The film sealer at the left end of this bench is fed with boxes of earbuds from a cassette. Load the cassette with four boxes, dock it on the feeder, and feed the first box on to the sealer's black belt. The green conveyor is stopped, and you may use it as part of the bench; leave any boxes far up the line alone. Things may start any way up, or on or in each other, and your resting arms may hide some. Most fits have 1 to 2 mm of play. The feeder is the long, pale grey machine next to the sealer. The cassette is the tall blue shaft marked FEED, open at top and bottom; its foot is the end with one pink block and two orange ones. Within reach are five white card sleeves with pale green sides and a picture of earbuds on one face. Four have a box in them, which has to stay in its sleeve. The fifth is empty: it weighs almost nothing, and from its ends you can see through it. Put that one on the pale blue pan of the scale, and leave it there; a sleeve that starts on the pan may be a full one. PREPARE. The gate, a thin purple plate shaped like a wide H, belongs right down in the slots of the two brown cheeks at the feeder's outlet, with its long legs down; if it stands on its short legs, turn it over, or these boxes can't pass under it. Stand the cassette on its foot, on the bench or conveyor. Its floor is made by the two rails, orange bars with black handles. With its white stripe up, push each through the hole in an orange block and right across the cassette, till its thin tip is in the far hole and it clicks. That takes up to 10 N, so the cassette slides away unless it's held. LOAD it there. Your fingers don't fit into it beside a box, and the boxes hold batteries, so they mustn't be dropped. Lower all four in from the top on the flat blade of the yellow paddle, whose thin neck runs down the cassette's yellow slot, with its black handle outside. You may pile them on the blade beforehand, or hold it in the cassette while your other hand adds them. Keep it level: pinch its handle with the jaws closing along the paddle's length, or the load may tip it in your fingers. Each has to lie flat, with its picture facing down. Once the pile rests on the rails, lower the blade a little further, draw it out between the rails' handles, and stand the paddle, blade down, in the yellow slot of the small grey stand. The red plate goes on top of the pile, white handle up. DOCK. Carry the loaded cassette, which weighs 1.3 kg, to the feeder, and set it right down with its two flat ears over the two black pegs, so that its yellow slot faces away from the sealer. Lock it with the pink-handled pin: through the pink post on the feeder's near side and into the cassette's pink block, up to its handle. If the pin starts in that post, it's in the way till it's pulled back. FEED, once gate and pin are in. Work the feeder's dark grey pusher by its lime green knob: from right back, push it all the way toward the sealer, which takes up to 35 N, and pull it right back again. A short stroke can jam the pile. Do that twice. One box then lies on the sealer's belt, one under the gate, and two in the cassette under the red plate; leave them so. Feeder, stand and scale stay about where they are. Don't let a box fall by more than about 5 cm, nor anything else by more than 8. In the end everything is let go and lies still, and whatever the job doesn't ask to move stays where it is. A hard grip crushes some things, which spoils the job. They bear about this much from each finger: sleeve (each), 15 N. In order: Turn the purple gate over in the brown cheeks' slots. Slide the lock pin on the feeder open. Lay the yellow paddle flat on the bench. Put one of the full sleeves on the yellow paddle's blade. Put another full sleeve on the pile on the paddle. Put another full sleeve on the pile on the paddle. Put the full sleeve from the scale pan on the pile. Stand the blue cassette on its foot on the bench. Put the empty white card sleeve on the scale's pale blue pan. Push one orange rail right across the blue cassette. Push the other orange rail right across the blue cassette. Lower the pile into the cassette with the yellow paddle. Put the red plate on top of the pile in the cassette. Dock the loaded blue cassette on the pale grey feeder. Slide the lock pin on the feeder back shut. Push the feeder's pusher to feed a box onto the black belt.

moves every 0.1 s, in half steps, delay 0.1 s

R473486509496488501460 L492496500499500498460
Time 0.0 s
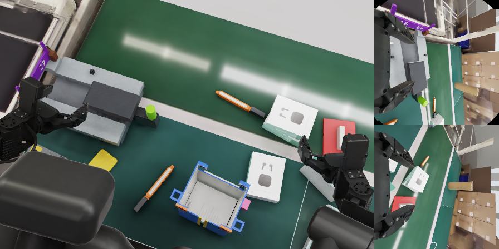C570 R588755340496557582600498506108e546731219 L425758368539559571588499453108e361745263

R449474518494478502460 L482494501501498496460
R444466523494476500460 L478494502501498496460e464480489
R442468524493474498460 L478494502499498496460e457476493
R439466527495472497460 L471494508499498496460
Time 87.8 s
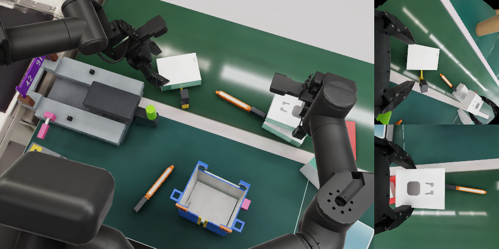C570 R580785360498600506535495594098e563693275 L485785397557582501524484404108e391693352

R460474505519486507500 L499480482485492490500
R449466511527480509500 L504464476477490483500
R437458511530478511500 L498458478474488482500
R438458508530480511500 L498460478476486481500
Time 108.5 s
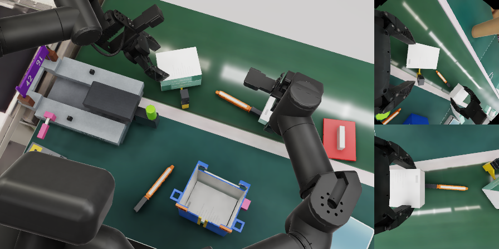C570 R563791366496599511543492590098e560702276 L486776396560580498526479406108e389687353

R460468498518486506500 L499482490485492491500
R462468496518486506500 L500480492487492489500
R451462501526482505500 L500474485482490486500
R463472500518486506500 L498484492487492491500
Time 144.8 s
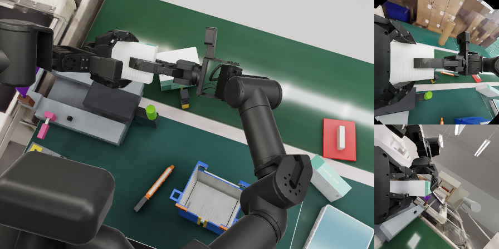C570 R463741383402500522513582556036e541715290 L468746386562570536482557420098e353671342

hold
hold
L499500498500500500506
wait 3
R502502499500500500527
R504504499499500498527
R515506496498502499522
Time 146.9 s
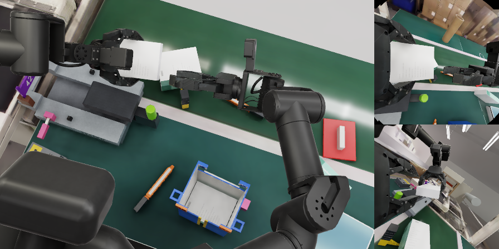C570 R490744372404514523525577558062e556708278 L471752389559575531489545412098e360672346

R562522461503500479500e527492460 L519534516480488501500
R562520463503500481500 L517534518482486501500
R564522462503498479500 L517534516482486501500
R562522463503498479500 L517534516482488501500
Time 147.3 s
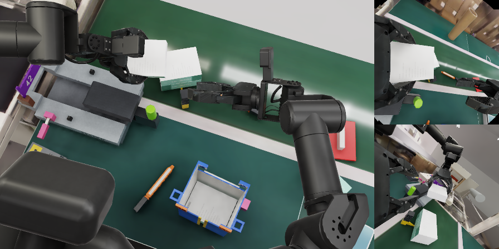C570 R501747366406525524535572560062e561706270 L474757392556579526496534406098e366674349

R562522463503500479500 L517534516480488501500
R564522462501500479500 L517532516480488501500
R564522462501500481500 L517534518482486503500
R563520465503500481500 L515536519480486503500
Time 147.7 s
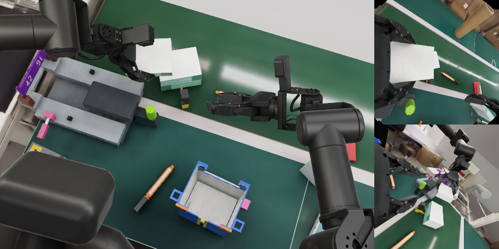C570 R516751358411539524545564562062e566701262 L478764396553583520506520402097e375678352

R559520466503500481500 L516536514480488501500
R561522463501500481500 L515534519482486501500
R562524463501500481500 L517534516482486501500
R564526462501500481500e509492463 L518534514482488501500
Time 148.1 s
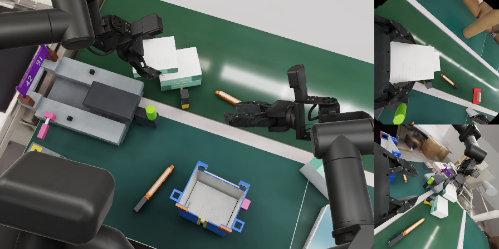C570 R528754352417550526553555564062e569697255 L481771400551585513515506401097e383681353

R562524461501500481500e506492461 L510520508488492501500
R562522463503500481500 L502510501
R564522462503500481500
R564522460502500483500 L503502497
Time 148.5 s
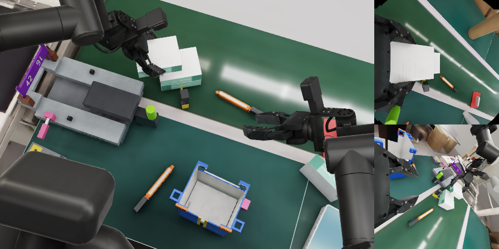C570 R541757345425560527560546565062e571694247 L482774401550586510520500402097e389683353

R563524458502502483500 L503502497
R564524460501502481500 L503502497
R566526460501502481500
R564524460502500483500
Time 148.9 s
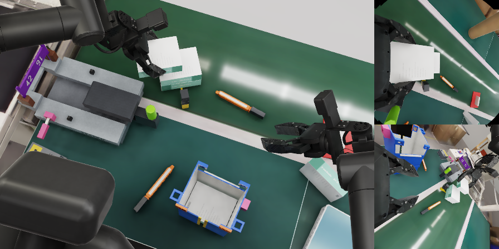C570 R554760338433568530566536566062e572690240 L482774401550586510520500402097e389684353

R565526458502502483500
R565526458502502483500
R567528455501502481500
R565528458501502481500
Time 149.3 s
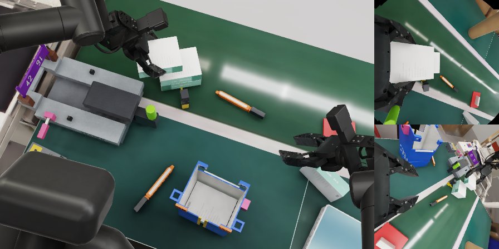C570 R567763332442575532570526567062e572686234 L483774401550586510520500402097e389684353

R565528456500502484500
R565528456500502484500
R565528456500504484500
R565528456500502485500
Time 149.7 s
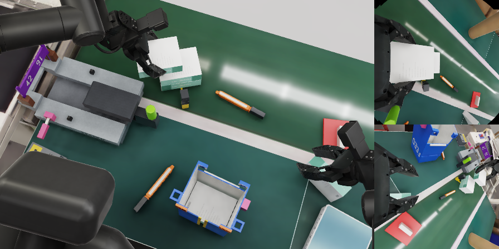C570 R579767324451580535573515567062e572683230 L483774401550586509520500402097e389684353

R564530454500502485500
R559530457500502485500
R539522467499502490500
R530518473498502492500
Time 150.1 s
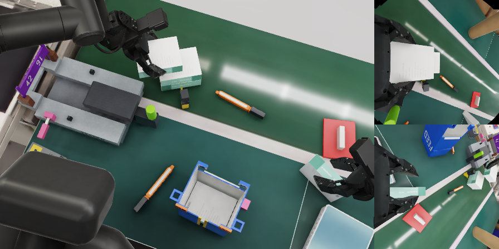C570 R591771318459584537575507566062e572681227 L483774401550586509520500402097e389684353

R529518476498500494500
R531518475498500494500
R525518479498500494500
R518516483
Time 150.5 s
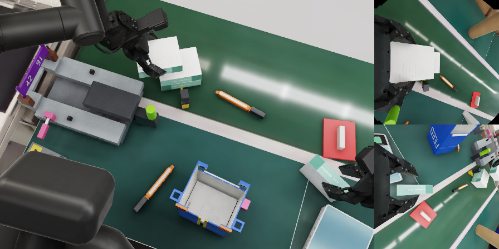C570 R596773314463585537575504566062e572681227 L483774401550586509520500402097e389684353

R514514484499500496500
R511514487
R511512487497500497500
R513512486
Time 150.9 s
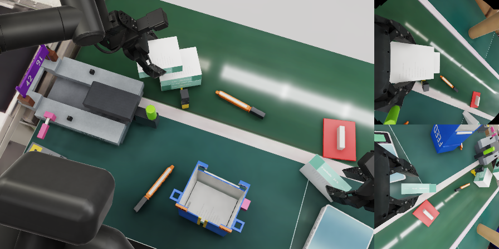C570 R599774312465586538575501566062e572681227 L483774401550586509520500402097e389684353

R511512487499500496500
R507512488
R504508491
R500506494
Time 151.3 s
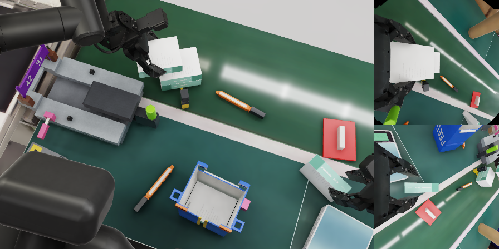C570 R601775311466586538575500566062e572681226 L483774401550586509520500402097e389684353

R500506494
R500506494
R500506494
R501504496
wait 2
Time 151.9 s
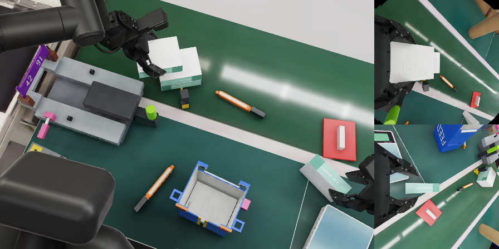C570 R601776311467586538575500566062e572681226 L483774401550586509520500402097e389684353

hold
L523516502
L542530503
L549532499500502500500
L539526506
L530520511
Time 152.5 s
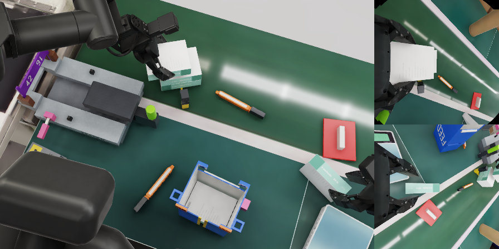C570 R601776310467587537575500566062e572681226 L490779401549587509519499402097e398687353

L525518508
L520514505
L518510504
L514508505
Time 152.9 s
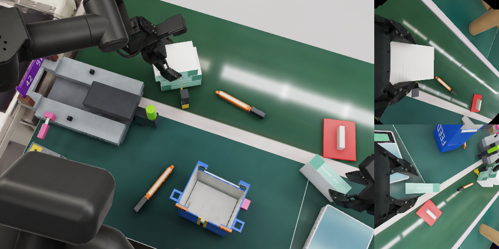C570 R601776310467587537575500566062e572681226 L494783402549587509519499402097e404690352

L514506505
L512506505
L510506508
L507506511
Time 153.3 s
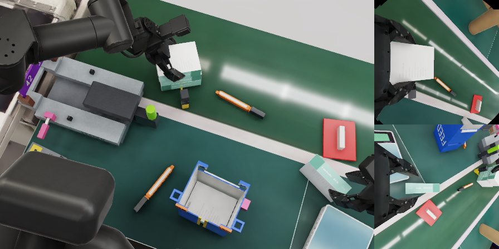C570 R601776310467587537575500566062e572681226 L496784403549587509519499402097e407691351

L504504507
L503502503
hold
hold
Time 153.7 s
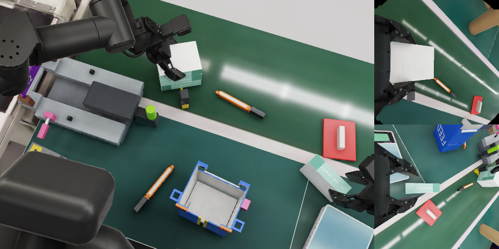C570 R601776310467587537575500566062e572681226 L497785404549587509520499402097e409691350

hold
hold
hold
hold
R497514505500500500493 L500500500502500499514
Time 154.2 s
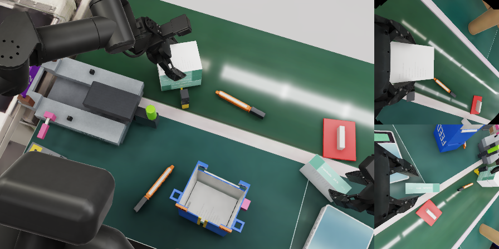C570 R601776310467587537575500566062e572682227 L497785404549587509519499402097e409691350

R494526508501498502493 L500500500502500499511
R486542516501498502494 L502490506501500498510
R483550521 L503480512501500498505
R479552522 L496472509
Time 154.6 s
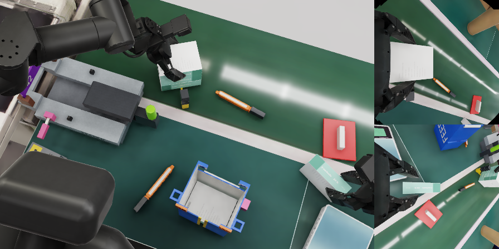C570 R600782312466586537575500567056e572685229 L497784404550586510519500402108e408691351

R480550520 L488470503
R487530512 L488482501
R493512506 L487482499
R501500502 L484478496
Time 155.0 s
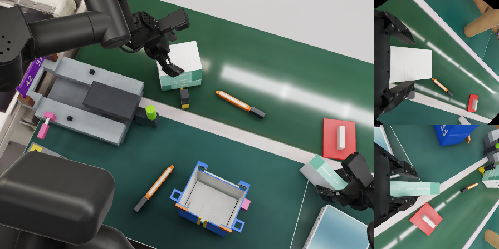C570 R597789315466586537575501567056e572690232 L497779405551585510519501402108e405688352

L478474495
L478480494
L480484493
L484488494
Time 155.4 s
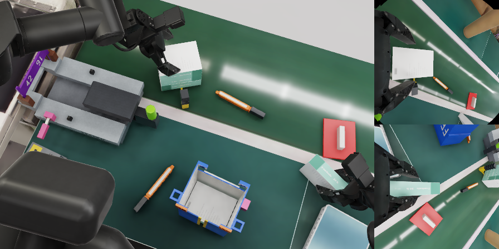C570 R597789315466586537575501567056e572690232 L493775404551585510519501402108e401686353

L487490497499500502500
L486490495
L487490497
L484492496
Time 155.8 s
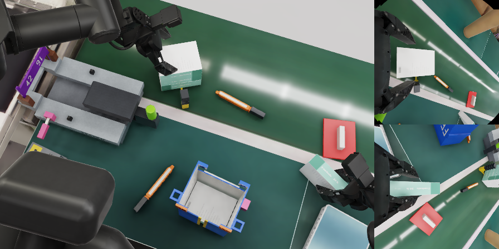C570 R597789315466586537575501567056e572690232 L491773403551586509518500402108e398684353

L489494497
L491498498
L496500499
L496500499
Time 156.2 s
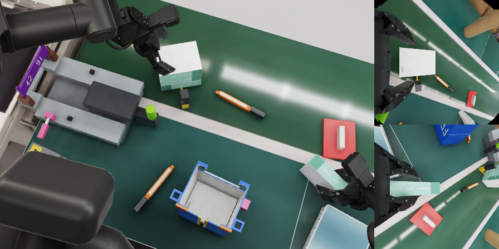C570 R597789315466586537575501567056e572690232 L490772403551586509518500402108e396683353

L496500501
L496500501
hold
hold
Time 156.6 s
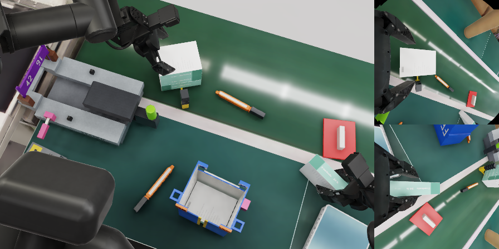C570 R597789315466586537575501567056e572690232 L490772403550586509519500402108e396683353

R500500500500500500495
R500500500500500500495
R500500500500500500492
R500500500500500500492
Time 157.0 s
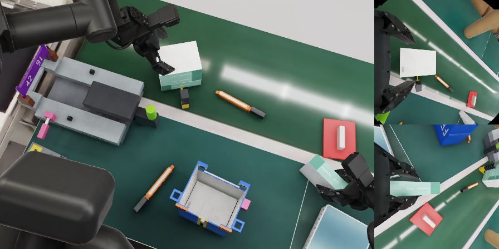C570 R597789315466586537575501567052e572690232 L490772403550586510519500402108e396683353

R500500500500500500492
R500500500500500500492
R500500500500500500492
R500500500500500500492
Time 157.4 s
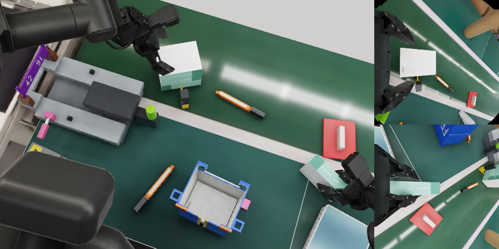C570 R597789315466586537575501567042e572690232 L490772403550586510519500402108e396683353

R500500500500500500492
R500500500500500500494
hold
hold
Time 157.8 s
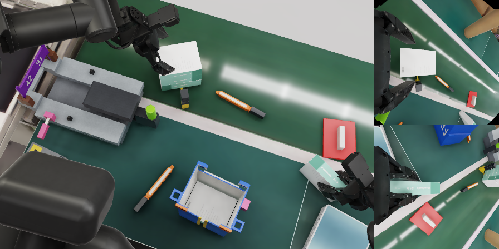C570 R597789316466586537575501567036e572690232 L490772403550586510519500402108e396683353

hold
R500500500500500500506
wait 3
R502496501 L511492478514508498500
R503492503 L522482459528516495500
R503462503 L529480445527520493500
R503434503 L526484450525518493500
R507428504 L520488459520516497500
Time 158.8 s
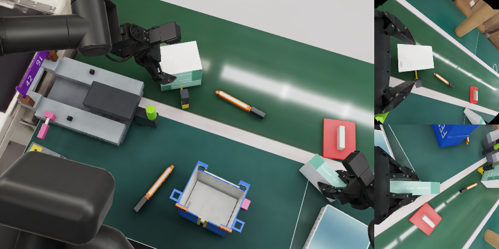C570 R597786315465587536575502567036e572688231 L493769396553582520510517402108e390682353

R480452518498496501500 L518490460518514497500
R450472530495494505500 L519486464521514494500
R434476540494492508500 L522488459519516495500
R460484527497494503500 L513494472512510497500
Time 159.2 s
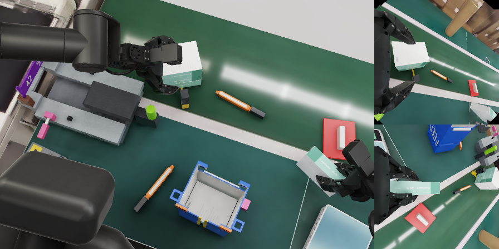C570 R591778318463587533573506568036e572684230 L496766389557578526501531405108e387682353

R460482529497494503500 L515492471514510496500
R452480529493494506500 L516488469519512495500
R435474542494492508500 L522488457519516495500
R439474541493492506500 L522488457520516497500
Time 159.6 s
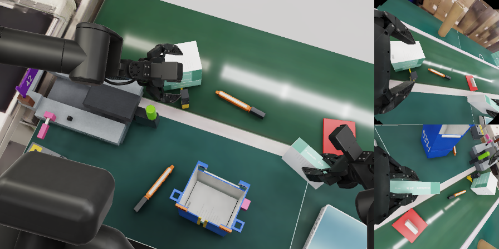C570 R581775324458587527570512570036e572686233 L499764383561573531495543410108e386682353

R437474542494492508500 L522488457520514497500
R437474542496492507500 L521490455520516497500
R439476541493492506500 L519492456522516496500
R438476539493492506500 L517492456522514496500
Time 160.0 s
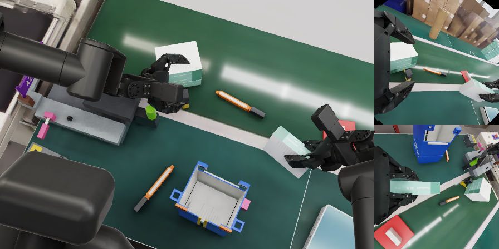C570 R568771330452586519565520573036e572689239 L503761376566566536488556418108e386682353

R437474542494492508500 L519494454520516499500
R438474539494492508500e491530546 L519492456520516499500
R436476540494492508500e488532549 L518490458522514496500
R436480538494494508500 L518492458520514497500
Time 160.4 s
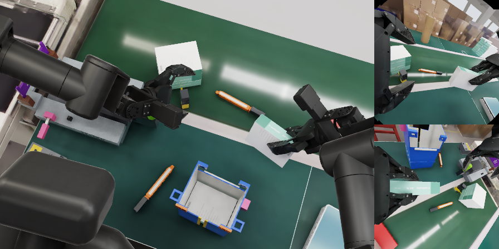C570 R556766337447584511560528575036e571693248 L507758369572558539482569430108e389682353

R438480537491494506500 L517494456520516499500
R438476537491492506500 L518490458522516498500
R438478537494492508500 L518492458522514496500
R439480537494494508500 L518492458520514497500
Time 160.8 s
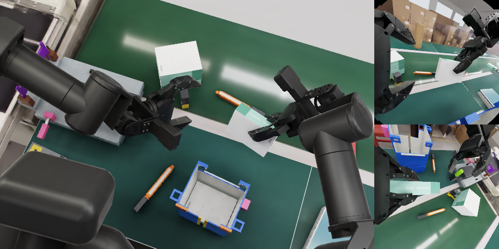C570 R543763344442581503555536575036e568697259 L511756361577550540478580444108e393681353

R439482537491494506500 L517494456520514499500
R441482534491492506500 L516492460518514499500
R463488522495494503500 L511496472512510499500
R474490519497498503500 L503500489504504499500
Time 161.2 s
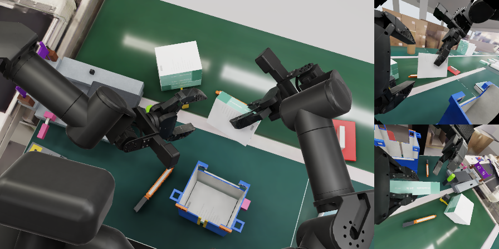C570 R531759350438578496549544576036e564699270 L514754354581543539475587457108e397681353

R476492517497498503500 L499504496
R472490518497496503500 L499502496
R479492514 L501502496
R483494513498498501500 L501502496
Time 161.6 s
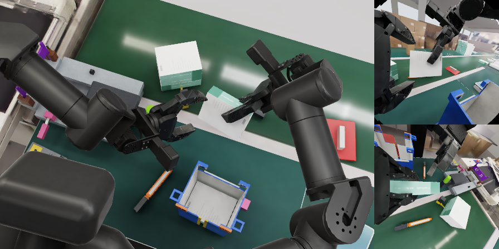C570 R525758353436576492547547575036e562699275 L514753353582542539475587458108e398681353

R488496509e496484516
R489496507498498501500e498480515
R494494508
R492494508498500501500
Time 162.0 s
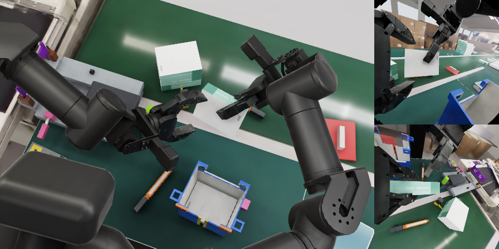C570 R522757355436576491545548575036e561697278 L514754353582542539475587458108e398681353

R488496507
R493498504499500502500 Le496512499
R497498503 Le496512499
L497500505
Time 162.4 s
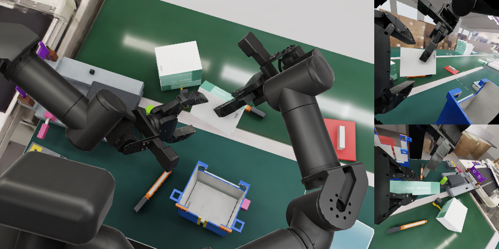C570 R521756356435575490545549575036e560696280 L514754352582542538475587458108e397682353

L499500504
L499498504
hold
hold
hold
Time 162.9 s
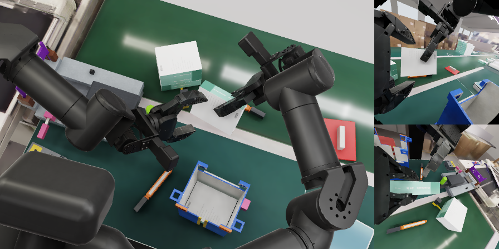C570 R521756356435575490545549575036e560696280 L514754353582542539475587458108e397682353

hold
L504502501
L509504504
L514504505500504500500
L516504504
L514504505
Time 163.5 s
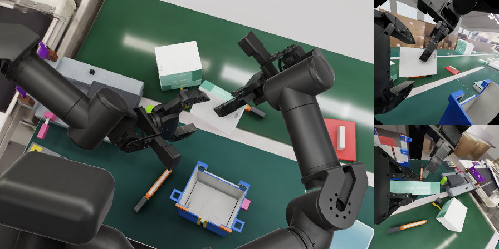C570 R521756356435575490545549575036e560696280 L515754354582542538474587458108e398683353

L511502501499502498500
L512504499
L512510499
L514510498498502499500
